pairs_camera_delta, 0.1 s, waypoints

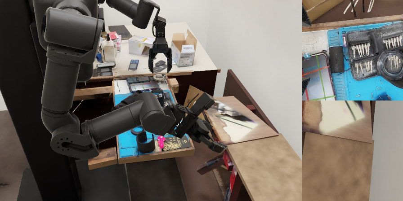R 258 148 1043, 76 35 54, 29 56 -77, 108. L 46 -145 1436, 1 88 47, -100 2 -1, 72. Camera 836, 0 -80 -60

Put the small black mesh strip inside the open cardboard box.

L: position x=-4 y=+13 z=-6 rotation rx=-0.4 ry=-0.1 rz=+0.1 grip=+1
